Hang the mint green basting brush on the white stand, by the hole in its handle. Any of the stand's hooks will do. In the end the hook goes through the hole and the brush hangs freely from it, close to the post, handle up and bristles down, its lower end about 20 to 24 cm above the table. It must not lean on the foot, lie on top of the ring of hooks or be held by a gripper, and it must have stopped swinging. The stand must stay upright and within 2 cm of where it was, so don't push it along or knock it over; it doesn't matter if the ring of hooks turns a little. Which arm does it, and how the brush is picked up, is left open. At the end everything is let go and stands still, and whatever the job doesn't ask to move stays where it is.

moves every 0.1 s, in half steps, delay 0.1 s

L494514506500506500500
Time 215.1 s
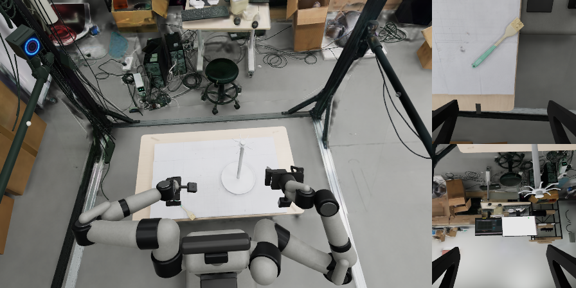C561 R557724349496561579400499496088e600744264 L447797345500600499507499400089e396709290

L487526513500512500500
L472550524500520502490
L468568528500528502491
L466586532498532502486e507528522
L468596532498534500491e510540531
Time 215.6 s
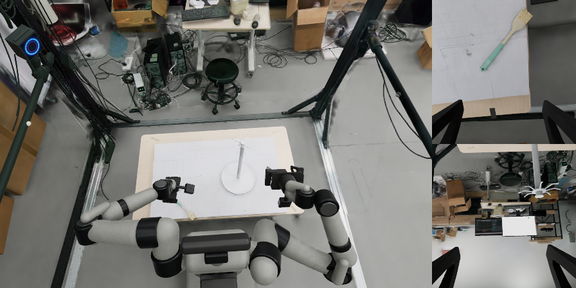C561 R557724349496561579400499496088e600744264 L442809351500600499486499401076e397713292

L465598540500534500485
L469598544504534500490
L474602536502534500486
L480606531500534500491
L484600527500534500488
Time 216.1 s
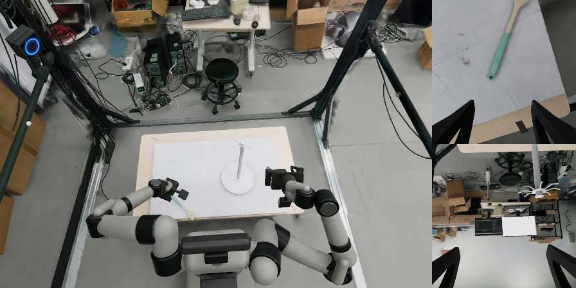C561 R557724349496561579400499496088e600744264 L433834359499600498456498410051e400726299

L490594525502534498494
L497582518502530498494
L499572514502526498500
L503556508500520498500
L503546508500514498500
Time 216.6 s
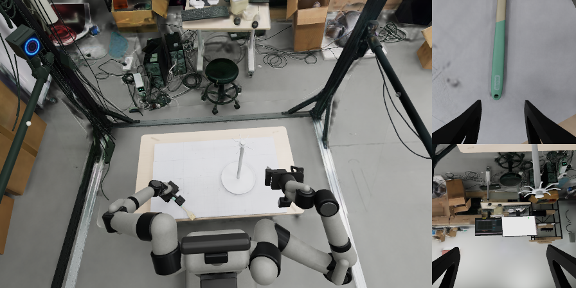C561 R557724349496561579400499496088e600744264 L430853362499600498435498424042e406739305

L505530508502508498500
L504520506
L504508504
L500502506
L499500508
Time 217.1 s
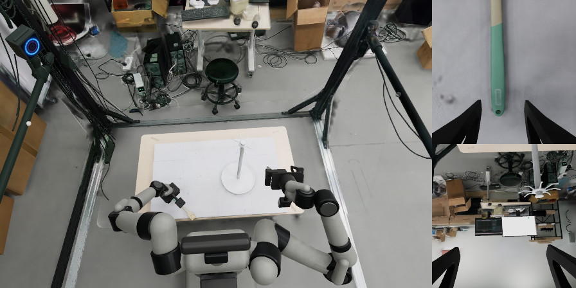C561 R557724349496561579400499496088e600744264 L431858362500600499432499427042e408743306

L500500506
L500500506
L498502506
L498502504
hold
hold
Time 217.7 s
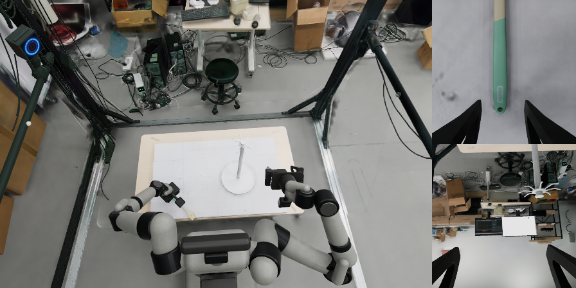C561 R557724349496561579400499496088e600744264 L430858364500600500432500427042e409743307

hold
L504508498
L508518501500502500500
L508524501
L506522500
L504516500
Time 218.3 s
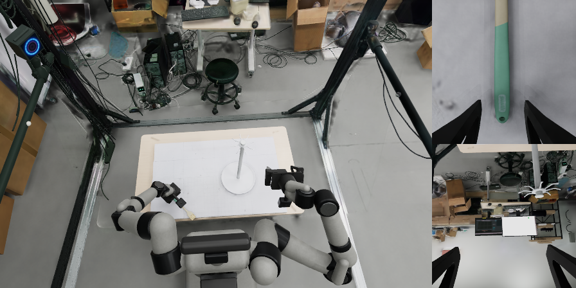C561 R557724349496561579400499496088e600744264 L432862363500600500431500427042e410745307

L500512500
L500504500500500500460
L500502500500500500460
L500496502500500500472
L500496500500500500486
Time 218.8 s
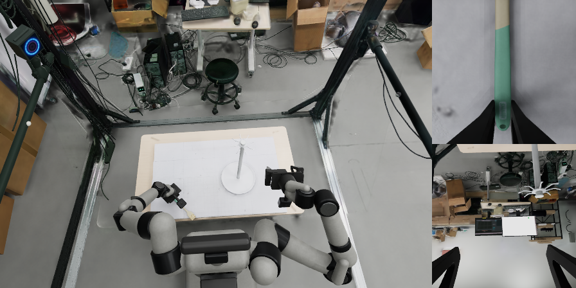C561 R557724349496561579400499496088e600744264 L432863364500600499431500427015e411747308

L498496500500500500486
L500498500500500500486
hold
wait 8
L500486500
L502474500
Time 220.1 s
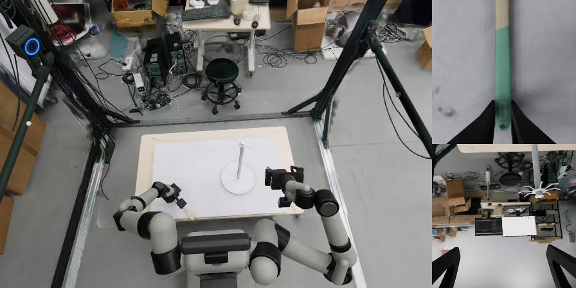C561 R557724349496561579400499496088e600744264 L432862363500600500431500428015e410745307

L504454500504502500490
L506438502510506503490
L514424503518514503490
L518418505526518504490
L526416508530522504490
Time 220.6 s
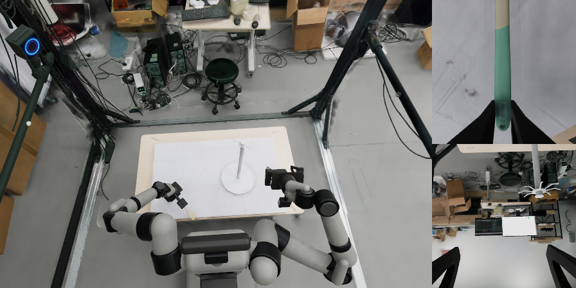C561 R557724349496561579400499496088e600744264 L437847363500599511425507435015e404735303

L528418506532524506490
L536418508532524504490
L540418509532524504490
L541420511532524504490
L548422507532524504490
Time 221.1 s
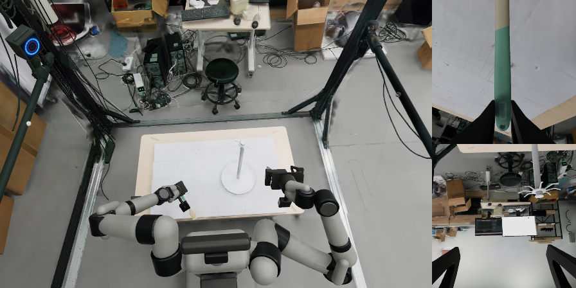C561 R557724349496561579400499496088e600744264 L447827364501593537412519456015e400722297

L550426507532524502490
L552426507532524502490
L552428509532524504490
L556428508532524504490
L558428508530524504490
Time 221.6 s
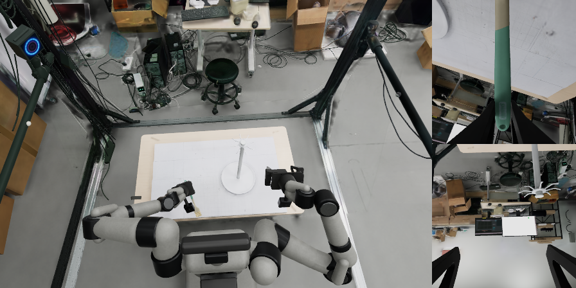C561 R557724349496561579400499496088e600744264 L461809365509580560405525482015e399716294

L558430508530524504490
L558430510532524506490
L560434508532524504490
L564434508532524504490
L568432508532524504490
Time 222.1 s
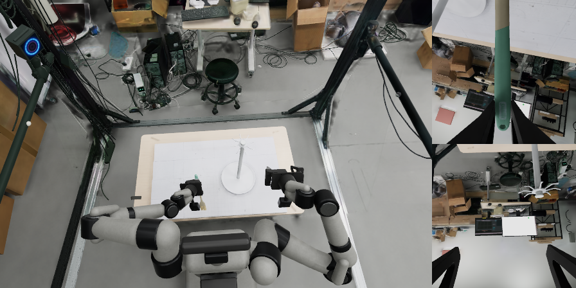C561 R557724349496561579400499496088e600744264 L475792366521562576403523508015e399712294

L570434508530524504490
L569436510530526504490
L571436511532526504490
L574438509532526502490e524486538
L575440511530524502490e529484542
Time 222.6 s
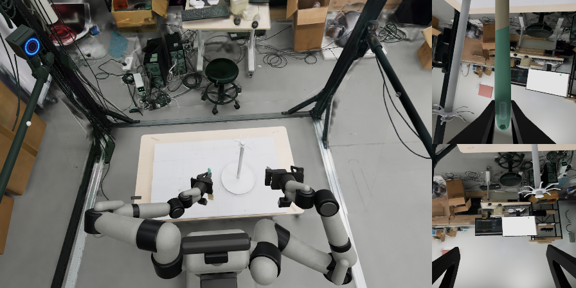C561 R557724349496561579400499496088e600744264 L492777367537542583407515534015e402711299

L573440521534526506490
L569444524532522504490
L565452524526520504490
L554466526518514503490e537486542
L548474529516510503490e540484541
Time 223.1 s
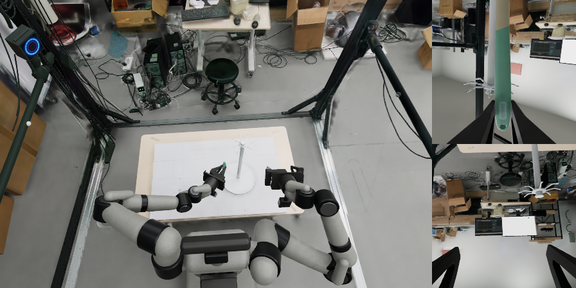C561 R557724349496561579400499496088e600744264 L508764372551524583415503552015e409710308

L538488528510506503490
L528498526
L515502523
L509508515
L503508508e513492511
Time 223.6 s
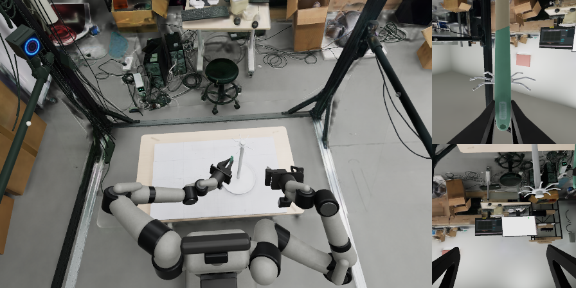C561 R557724349496561579400499496088e600744264 L514762376554520582416500555015e414708314

L499504508e512490507
L500500506
L500502504
L500502504
L502502504
hold
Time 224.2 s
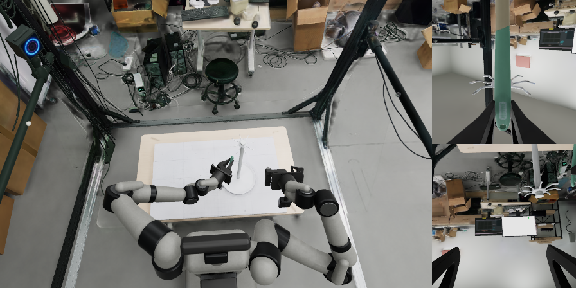C561 R557724349496561579400499496088e600744264 L514763377553521582416499555015e415708315

hold
hold
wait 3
L504502506
L509504509
L513506513500496500490
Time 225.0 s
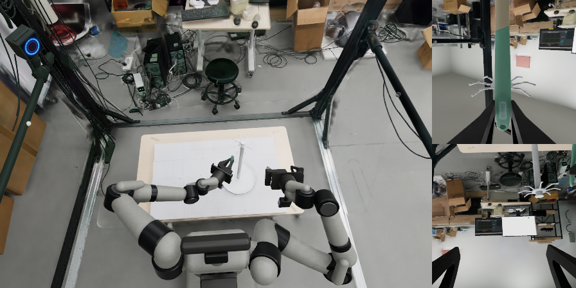C561 R557724349496561579400499496088e600744264 L515763378553521582416499554015e416708316

L517510515
L515510515
L511510513e519496513
L508508506e517492511
L510502505
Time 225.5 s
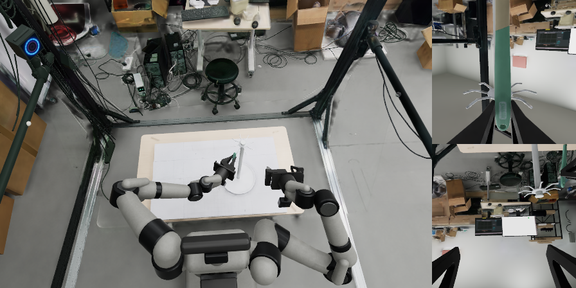C561 R557724349496561579400499496088e600744264 L518765382551521584415499552015e419710319

L506498500
hold
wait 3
L504502496
L506504494
L506504498
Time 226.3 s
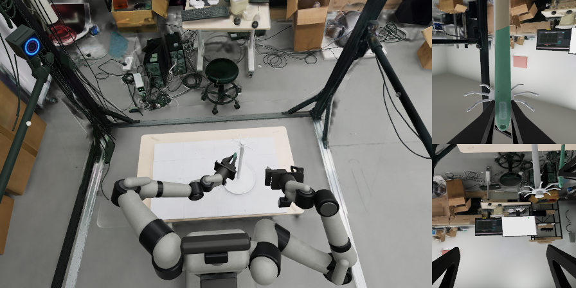C561 R557724349496561579400499496088e600744264 L519765382551521583415499553015e420710320

L506502502
L506504506
L505506508
L507506510
L507506510
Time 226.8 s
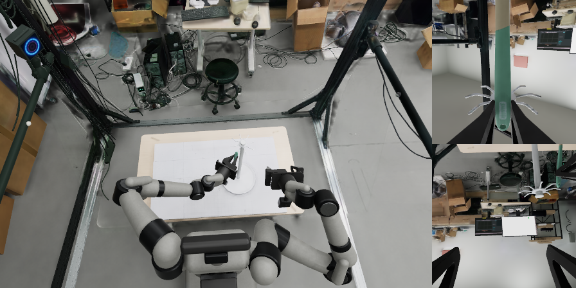C561 R557724349496561579400499496088e600744264 L520766384551521583415499553015e422711321

L509506511504500496490e515508511
L511506511510502493490e519516515
L511506511517502489490
L511504509521502487490
L510504507519500487490
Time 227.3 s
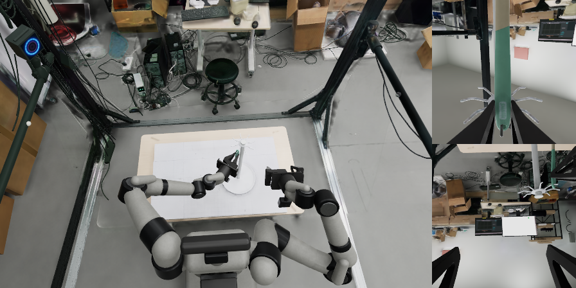C561 R557724349496561579400499496088e600744264 L521767387553509585415500553015e425714323

L510504505517500489490e533516518
L506504500508500495490e527500514
L506500498
hold
hold
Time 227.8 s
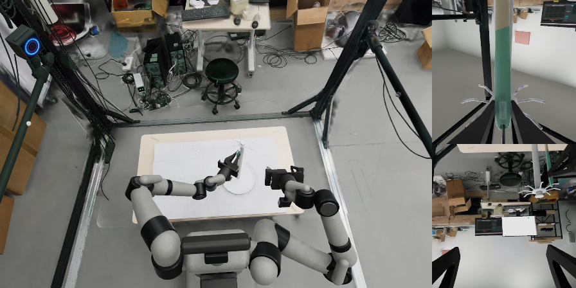C561 R557724349496561579400499496088e600744264 L522768388553500585415500553015e429718326

hold
L502500498500500500514
L502500498500500500510
L500500500500500500508
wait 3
L496500494498500502516
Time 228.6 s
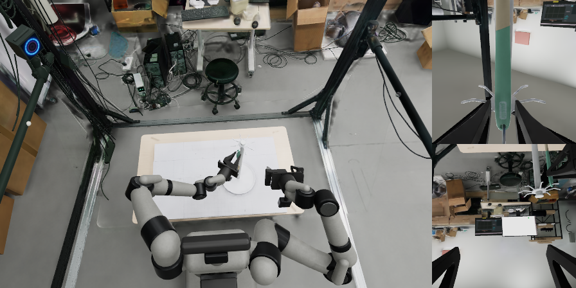C561 R557724349496561579400499496088e600744264 L522768388553501585415500553023e429717325

L493500488496500504516
L481500477492498505526
L470504470487498509517e495444488
L462502460483498513525e489432481
L463490458483498513517
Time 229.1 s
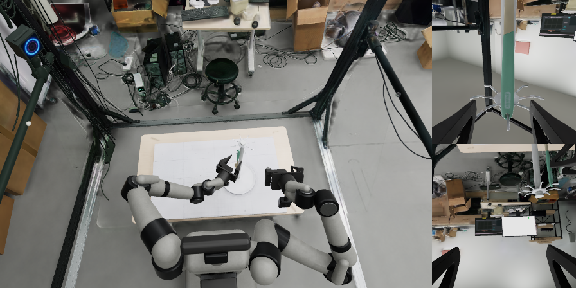C561 R557724349496561579400499496088e600744264 L518769380553513584415500553060e426710323

L470490460485500509520
L468502464485500509512
L475504476490500507507
L487496485494500504500
L492498495
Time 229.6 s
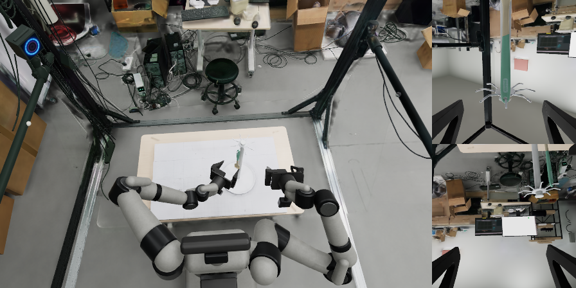C561 R557724349496561579400499496088e600744264 L513768372551524582415500553079e422701318

L494502498e488504493
L496504500e490506495
hold
L504496500
L504496500
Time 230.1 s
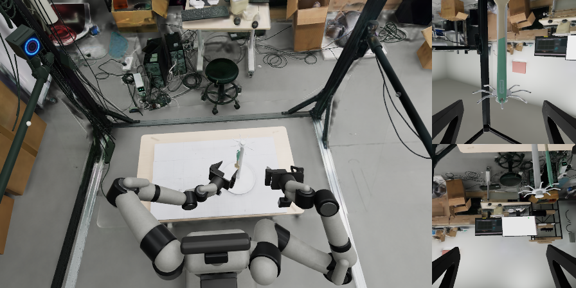C561 R557724349496561579400499496088e600744264 L512769372550526583415500552079e421700317

hold
hold
hold
hold
hold
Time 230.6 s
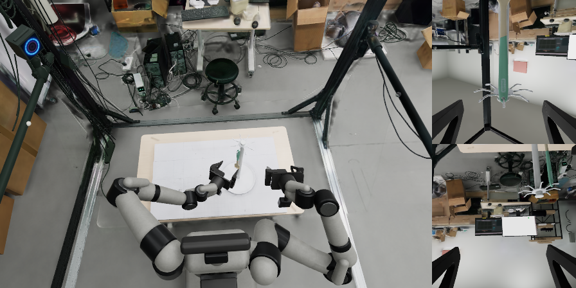C561 R557724349496561579400499496088e600744264 L513768372551525582415500553079e421700317

hold
hold
hold
hold
hold
